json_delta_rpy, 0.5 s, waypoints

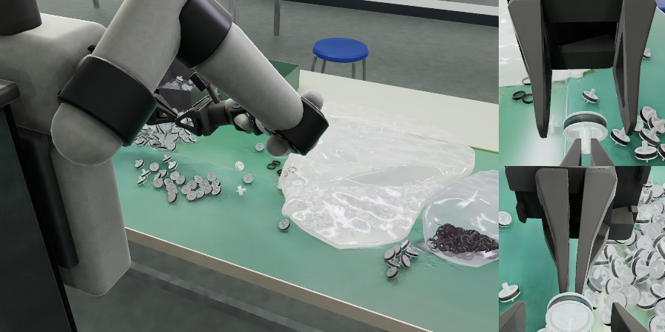R 458 73 130, 2 95 -32, 100 -2 0, 43. L 459 104 124, -4 -99 -11, -100 5 -1, 4. Camera -441 -506 692, 76 34 -55, 41 -91 0

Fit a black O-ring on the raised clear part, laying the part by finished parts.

{"right": {"position": {"x": -36.9, "y": -86.1, "z": -11.7}, "rotation": {"roll": -31.3, "pitch": -7.2, "yaw": 13.0}, "grip": 0.43}, "left": {"position": {"x": -13.5, "y": -5.2, "z": -40.0}, "rotation": {"roll": 19.9, "pitch": 5.1, "yaw": 1.3}, "grip": 0.00}}
